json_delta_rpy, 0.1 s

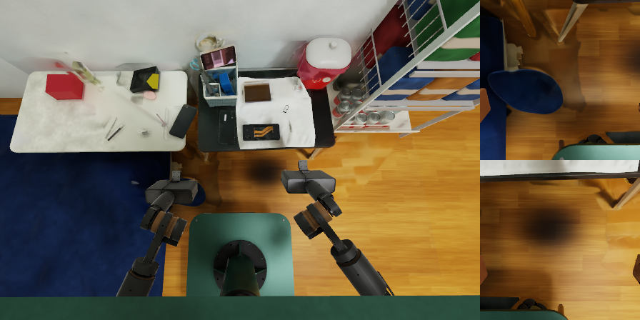R 412 -210 211, 42 0 -91, 0 -100 1, 72. L 384 218 181, 42 0 -91, -1 -100 0, 72. Base. Head 0 78. Camera 305 -1 920, 21 0 -98, 0 -100 0

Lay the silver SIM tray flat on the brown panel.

{"base": {"forward": 5.1, "left": 0.1, "turn_left": 0.0}}
